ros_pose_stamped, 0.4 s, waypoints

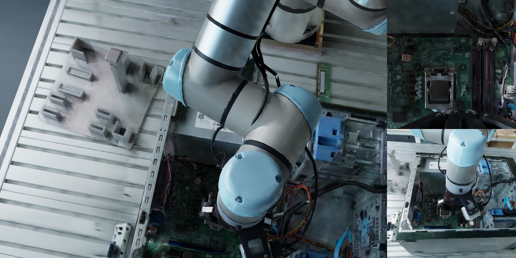R 509 -53 49, 0 1 -100, 0 100 1, 0. Camera 667 -99 896, -37 -7 -93, -19 98 0
pose: {position: {x: 0.5088, y: -0.0533, z: 0.0491}, orientation: {x: 0.001, y: -1.000, z: -0.003, w: 0.001}}
gripper: {position: 0.0001}

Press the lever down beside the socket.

pose: {position: {x: 0.5108, y: -0.0530, z: 0.0431}, orientation: {x: 0.001, y: -1.000, z: -0.003, w: 0.000}}
gripper: {position: 0.0000}
